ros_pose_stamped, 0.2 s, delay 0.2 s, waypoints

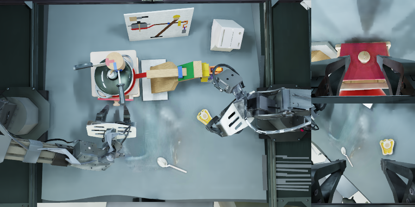R -22 -178 191, -17 42 -89, 50 -74 -45, 60. L 21 126 62, 64 -1 -77, 3 100 2, 48. Camera 0 2 848, 5 -1 -100, -1 -100 1
right_pose: {position: {x: -0.0221, y: -0.1779, z: 0.1907}, orientation: {x: -0.933, y: -0.274, z: 0.023, w: 0.233}}
right_gripper: {position: 0.0602}
left_pose: {position: {x: 0.0215, y: 0.1256, z: 0.0618}, orientation: {x: 0.019, y: 0.939, z: 0.003, w: 0.343}}
left_gripper: {position: 0.0482}

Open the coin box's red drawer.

right_pose: {position: {x: -0.0247, y: -0.1770, z: 0.1889}, orientation: {x: -0.933, y: -0.272, z: 0.026, w: 0.232}}
right_gripper: {position: 0.0613}
left_pose: {position: {x: 0.0335, y: 0.1295, z: 0.0518}, orientation: {x: 0.011, y: 0.940, z: -0.001, w: 0.342}}
left_gripper: {position: 0.0480}
